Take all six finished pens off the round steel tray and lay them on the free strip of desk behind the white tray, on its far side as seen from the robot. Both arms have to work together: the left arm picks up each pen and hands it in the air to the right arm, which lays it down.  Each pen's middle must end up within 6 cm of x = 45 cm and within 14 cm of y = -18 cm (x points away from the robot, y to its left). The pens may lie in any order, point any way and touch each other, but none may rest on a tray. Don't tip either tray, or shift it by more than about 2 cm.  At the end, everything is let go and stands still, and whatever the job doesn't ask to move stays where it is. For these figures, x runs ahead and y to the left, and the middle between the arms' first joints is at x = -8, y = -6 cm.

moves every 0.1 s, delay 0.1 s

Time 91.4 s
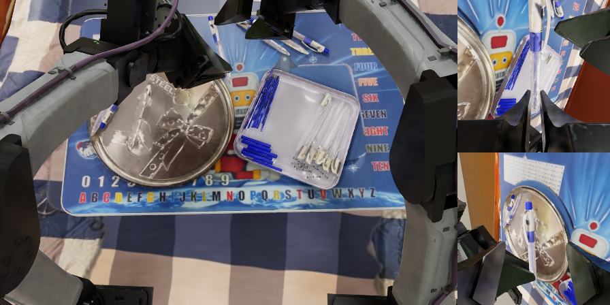C572 R499654357426561529566573514073 L499658339562565544563425521010

R500494499 L512493500503503495491
R500494499 L513492500503503495491
R501494500 L511493500503502496491
R500494500 L509494500503502496491
R500494499 L509494500503502496491
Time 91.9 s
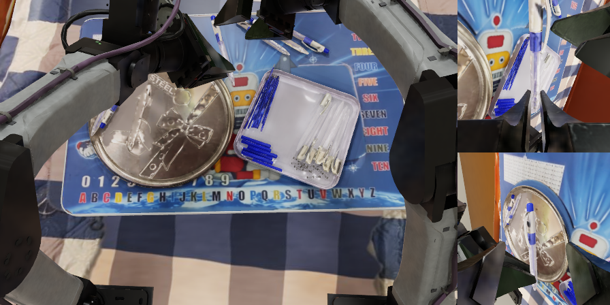C572 R499654357426561529566573514073 L500658339563564544563425520010

R500494499 L508494500503502496491
R501494500 L508494500502502496491
R501494500 L508495500502502497491
R500494500 L508495500502502497491
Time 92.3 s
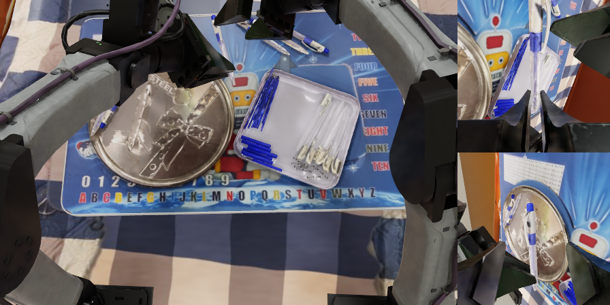C572 R499654357426561529566573514073 L500658339563563544562424519010

R500494499 L508495500502502497491
R500494499 L508495500502502497491
R501494500 L508495500502502497491
R501495500 L507495500502501497491
R500494500 L504496501502501498491
R500494499 L502497501
R500494499
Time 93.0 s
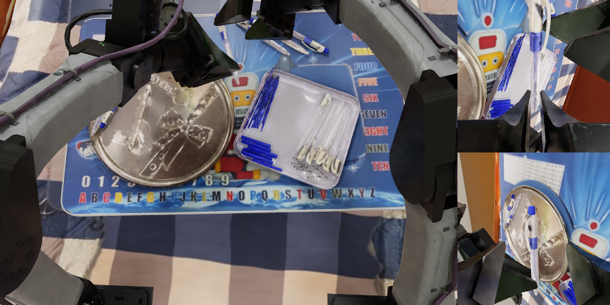C572 R499654357426561529566573514073 L502657340565562545561423518010

R501495500
R500494500
R496500499500500500495
R492505498500500500495
R490509497500500500490
R488512497499500500490
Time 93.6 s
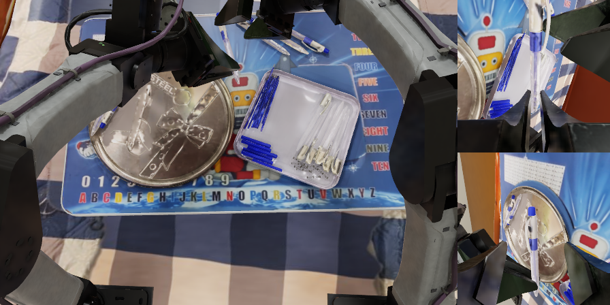C572 R498654357426561529566574514066 L502656340565561545561423517010

R489511498499500499490
R491510500500501499490
R493513501500501499490
R494516501499502498490
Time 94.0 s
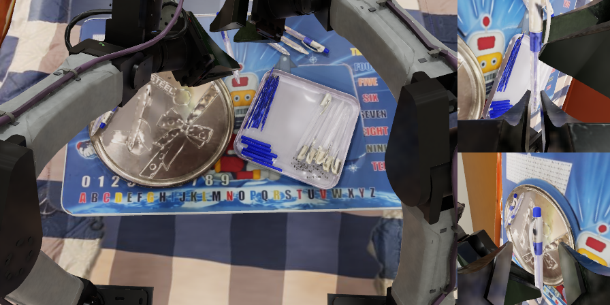C572 R495655355425560528565574515051 L502656340565561545561423517010

R494516501499502498490
R495515501499502498490
R498515502498502497490
R500514503498502497490
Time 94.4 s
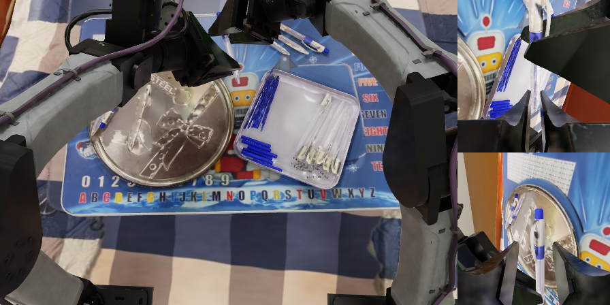C572 R493656355424559528564575515037 L502656340565561545561423517010

R500513503499502497490
R500511503499502497490
R501510503499502497490
R501510503499502497490
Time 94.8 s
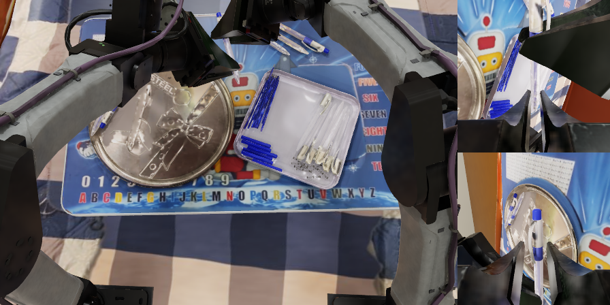C572 R493657355425560527565575515023 L502656340565561545561423517010

R501510503499502497490
R501510503499502497490
R500509502499501498492
R500509502499501498493
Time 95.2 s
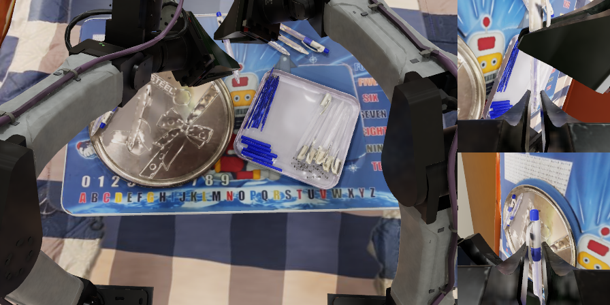C572 R494657355425560528565574514014 L502656340565561545561423517010

R500508502499501498495
R500507502499501498495
R500507502499501498505
R500507502
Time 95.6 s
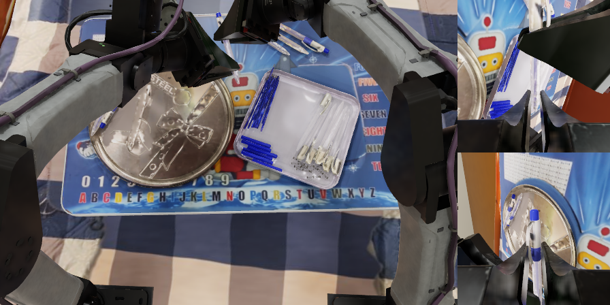C572 R493658355425560528565574514014 L502657340565561545561423517010

R500507502
R500507502
R500507502
R500507502
R500507502
R501506503
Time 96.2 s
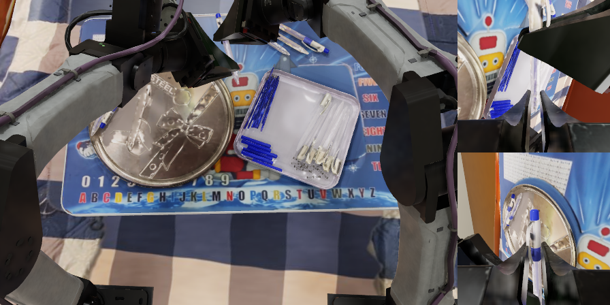C572 R493658355425561527565574514014 L501657340564562545561423518010

R501504502 L501497500
R502503502 L502497500
R502503502 L502497500
R502503502 L502497500
R502503502 L502497500
R502503502 L502497500501501498514
R502503502 L502497500501501498508
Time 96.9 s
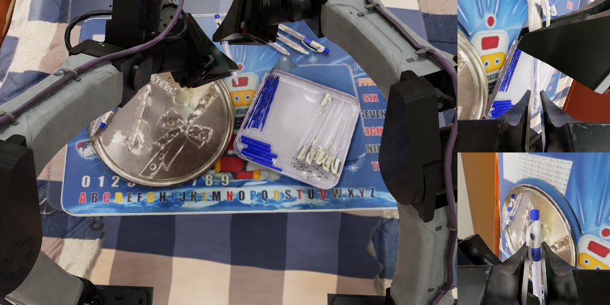C572 R493659355425561527566574514014 L501657340564562545561423519011

R502502501 L502497499501501498506
R500494500
R500489500502500502505 L498501502
R499489499 L497502502
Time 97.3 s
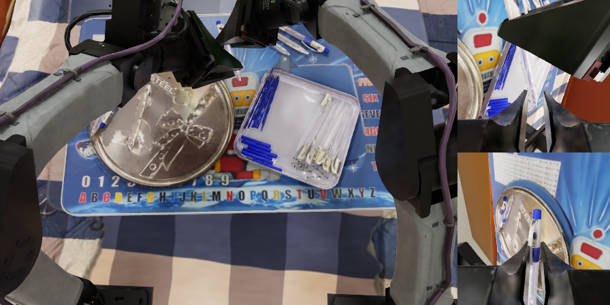C572 R494662355428563528568572512011 L502656339567560543560421517018

R499489499 L497502502
R510490503504496499500 L484496499502499505500
R521491506506493496500 L470490496504499508500
R524491507506492496500 L466488495504500509500
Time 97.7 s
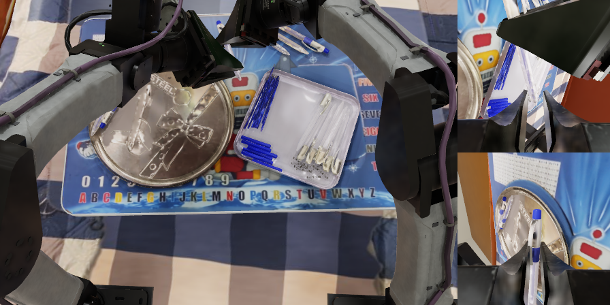C572 R494662356428564527569571514011 L502656338567560543561422515018

R531495506507489492500 L461492501507500514500
R536499504508486489500 L461502507508502518500
R537500503509483487500 L462511512509504522500
R538501501509482485500 L460513518510504525500
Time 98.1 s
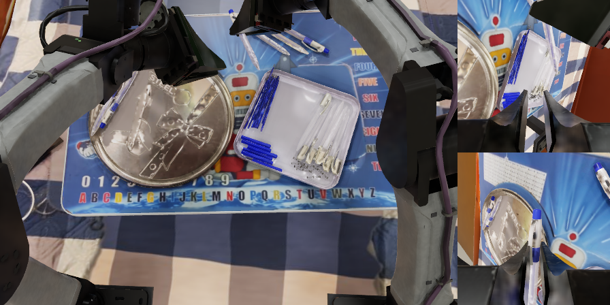C572 R502661362431567527573563528011 L494653339564563545568427505018

R539502499509481484500 L458518521510504527500
R540503498509481483500 L456525521507504529500
R541504498509480483500 L454530518505504530500
R541504498508480483500 L452529517504505530500
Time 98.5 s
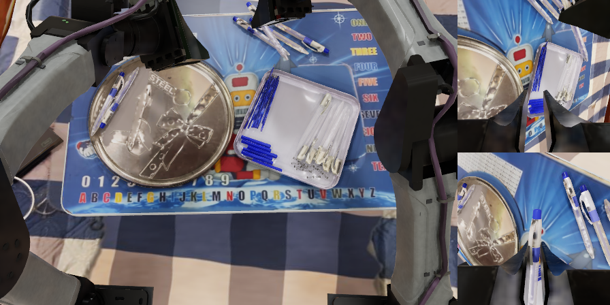C572 R511662365437574525575549544011 L487654344556567548579439492018

R541504498508481483500 L450526515504506530500
R542503497508481483500 L450524515503506530500
R542503497508481483500 L449523512502507530500
R541502500508481484500 L449523510501507530500
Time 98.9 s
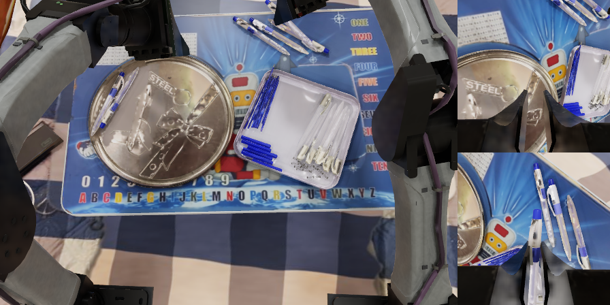C572 R521664368446580524573530561011 L478658349545574549589458481018

R540506501508481484500 L447522508500508530500
R539510501508481483500 L446522508499509530500
R533519500507481484500 L446524505497509530500
R528524502507482485500 L447526502494509529500
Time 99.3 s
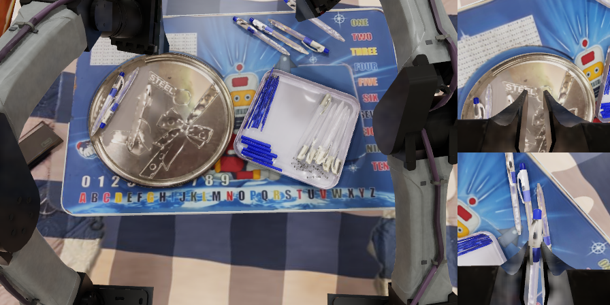C572 R533667372456586526563509577011 L467662354533581549593482468018

R520522499504487489500 L456523497493506524500
R513522501503492494500 L462523493492503520500
R507517505504495497500 L467523490491501517500
R504515507504497499500 L470523491491499515500
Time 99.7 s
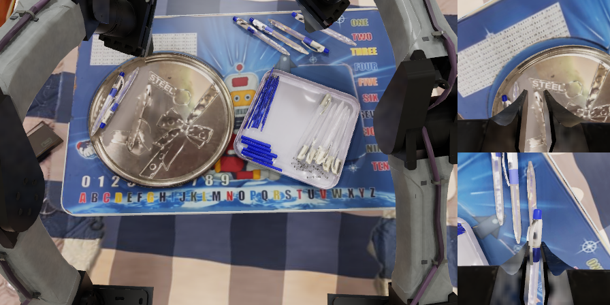C572 R536676371462590522556503583011 L461666354525586544592494460018

R502512506503498500500 L471523491490498513500
R501510505503498501500 L472520492491498512500
R500511502 L473516492492498512500
R501512500 L474514493493497511500
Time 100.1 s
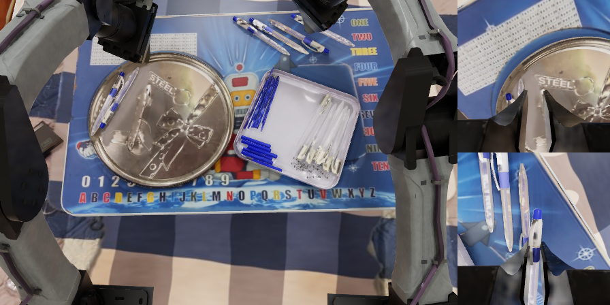C572 R536678373463589525556501583011 L459670353522589540591496459018

R500510501 L475514492492497511500
R500509502 L475515492492497511500
R500510500 L475515492492497511500
R501509498 L476513492493497510500
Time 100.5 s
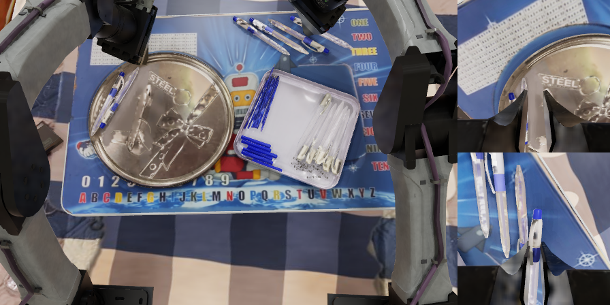C572 R536681374462589526556500583011 L458672352520590538591497458018

R501506498 L477511492493497509500
R501504498 L478509493494497509500
R501503498 L478509493494496509500
R501502498 L479509493494496509500
